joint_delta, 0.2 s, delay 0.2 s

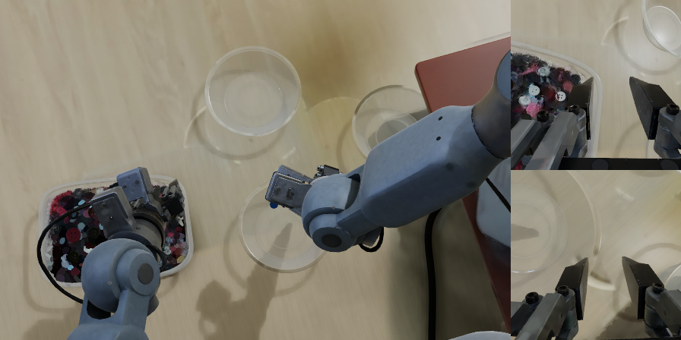R joints 13 70 -107 94 103 -26 46, 407 -117 95, 34 -9 -93, 75 -57 33, 30. L joints 67 -68 -10 -99 -59 42 -27, 465 121 149, 55 -27 -79, -1 -95 32, 31. Camera 110 79 1428, 26 -8 -96, -29 -96 0

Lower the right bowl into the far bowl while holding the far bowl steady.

R514472456524471497515501 L393484550604409503467499
